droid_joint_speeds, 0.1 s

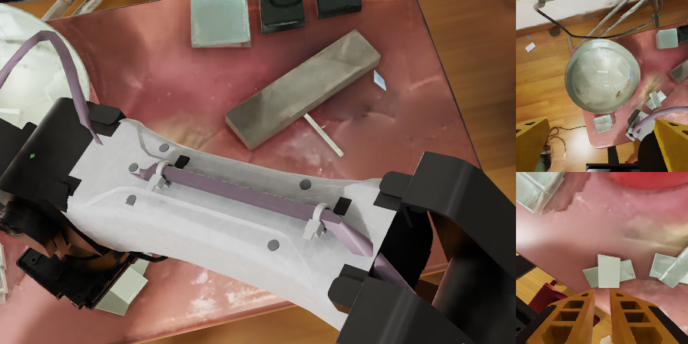R joints 63 116 91 -58 0 9, 189 138 69, 6 12 -99, 80 -59 -2, 12. L joints 12 77 98 -84 6 11, 274 271 308, 47 0 -88, 0 -100 0, 94. Camera 0 0 701, 40 -1 -91, 0 -100 1

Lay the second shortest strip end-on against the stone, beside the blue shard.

[-0.02, -0.01, -0.14, 0.12, 0.00, -0.04, 0.88, 0.00, 0.00, 0.00, 0.00, 0.00, 0.00, 0.00]
